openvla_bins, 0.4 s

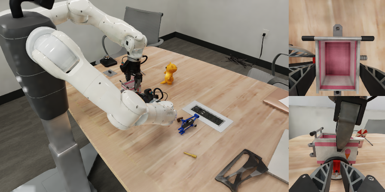R -37 2 1197, -56 -34 76, 83 -33 46, 13. L -67 -60 1226, -12 85 51, -57 -48 67, 70. Camera 752, 0 -81 -58

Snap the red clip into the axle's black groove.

127 131 131 128 128 128 0 128 128 128 128 128 128 91
